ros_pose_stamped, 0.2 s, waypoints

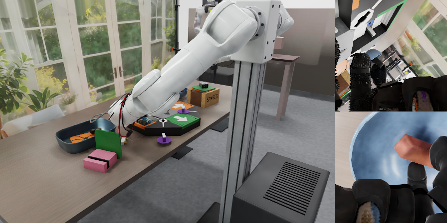R 569 -352 43, -21 14 -97, -83 50 25, 15, tips -2 -141 192, 6 -150 182, 0 -131 118, 8 -123 102, 20 -127 101. L 468 107 88, 25 -44 -86, 42 -75 50, 24, tips -28 144 189, -13 165 183, -19 132 96, -3 134 89, 8 132 78. Camera -325 938 550, 56 -73 -38, -79 -61 0
right_pose: {position: {x: 0.5690, y: -0.3517, z: 0.0432}, orientation: {x: 0.490, y: -0.863, z: -0.112, w: 0.058}}
right_gripper: {position: 0.0147}
right_thumb: {thumb_x: -0.0023, thumb_y: -0.1410, thumb_z: 0.1915}
right_index: {index_x: 0.0059, index_y: -0.1500, index_z: 0.1822}
right_middle: {middle_x: 0.0003, middle_y: -0.1313, middle_z: 0.1184}
right_ring: {ring_x: 0.0083, ring_y: -0.1231, ring_z: 0.1023}
right_little: {little_x: 0.0201, little_y: -0.1269, little_z: 0.1008}
left_pose: {position: {x: 0.4684, y: 0.1074, z: 0.0878}, orientation: {x: 0.934, y: 0.245, z: 0.067, w: 0.252}}
left_gripper: {position: 0.0242}
left_thumb: {thumb_x: -0.0283, thumb_y: 0.1444, thumb_z: 0.1889}
left_index: {index_x: -0.0128, index_y: 0.1653, index_z: 0.1827}
left_middle: {middle_x: -0.0185, middle_y: 0.1323, middle_z: 0.0962}
left_ring: {ring_x: -0.0034, ring_y: 0.1338, ring_z: 0.0888}
left_little: {little_x: 0.0085, little_y: 0.1320, little_z: 0.0776}

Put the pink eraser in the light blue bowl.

right_pose: {position: {x: 0.5683, y: -0.3525, z: 0.0354}, orientation: {x: 0.489, y: -0.863, z: -0.113, w: 0.060}}
right_gripper: {position: 0.0000}
right_thumb: {thumb_x: -0.0025, thumb_y: -0.1412, thumb_z: 0.1915}
right_ring: {ring_x: 0.0084, ring_y: -0.1231, ring_z: 0.1024}
right_little: {little_x: 0.0202, little_y: -0.1269, little_z: 0.1009}
left_gripper: {position: 0.0262}
left_thumb: {thumb_x: -0.0282, thumb_y: 0.1445, thumb_z: 0.1889}
left_index: {index_x: -0.0126, index_y: 0.1649, index_z: 0.1825}
